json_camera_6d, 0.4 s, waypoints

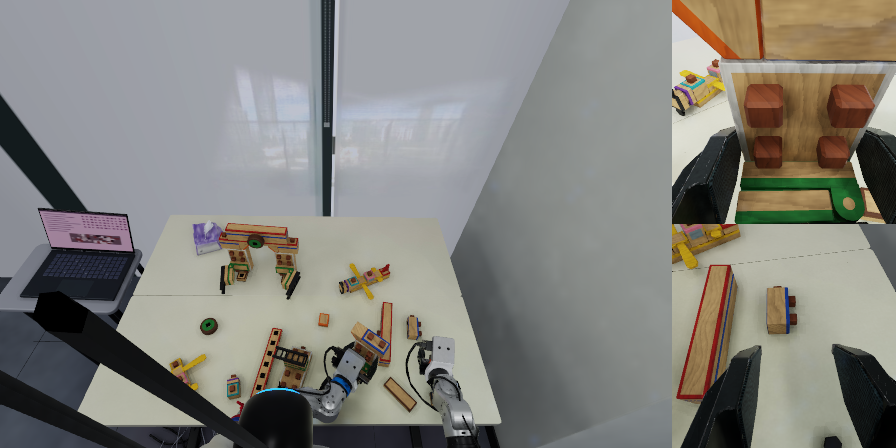R 249 334 857, 8 -22 97, 99 11 -6, 41. L 75 335 849, 55 -41 72, 81 46 -36, 63. Camera 1000, 2 -68 -73
{"right": {"position": [0.249, 0.334, 0.857], "rotation": [0.097, -0.968, -0.231, 0.992, 0.113, -0.059], "gripper": 0.041}, "left": {"position": [0.075, 0.335, 0.849], "rotation": [0.183, -0.786, -0.591, 0.813, 0.459, -0.359], "gripper": 0.063}}

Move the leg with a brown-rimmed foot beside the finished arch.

{"right": {"position": [0.249, 0.334, 0.857], "rotation": [0.097, -0.968, -0.231, 0.992, 0.113, -0.059], "gripper": 0.041}, "left": {"position": [0.093, 0.346, 0.815], "rotation": [0.220, -0.717, -0.662, 0.593, 0.637, -0.493], "gripper": 0.022}}
